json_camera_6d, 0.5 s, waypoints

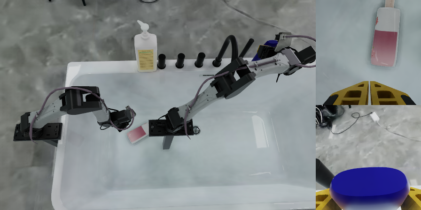R 504 -263 1011, -7 -65 75, 99 1 10, 55. L -192 100 1293, 26 12 96, 61 75 -26, 0. Camera 1495, 2 -36 -93
{"right": {"position": [0.504, -0.263, 1.011], "rotation": [0.074, -0.757, -0.649, 0.995, 0.009, 0.102], "gripper": 0.055}, "left": {"position": [-0.192, 0.100, 1.293], "rotation": [0.748, -0.653, -0.120, 0.612, 0.748, -0.257], "gripper": 0.000}}

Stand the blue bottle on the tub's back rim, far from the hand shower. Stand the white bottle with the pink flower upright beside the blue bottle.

{"right": {"position": [0.502, -0.265, 1.003], "rotation": [0.058, -0.747, -0.662, 0.996, -0.001, 0.088], "gripper": 0.015}, "left": {"position": [-0.189, 0.099, 1.291], "rotation": [0.746, -0.654, -0.125, 0.612, 0.747, -0.260], "gripper": 0.000}}
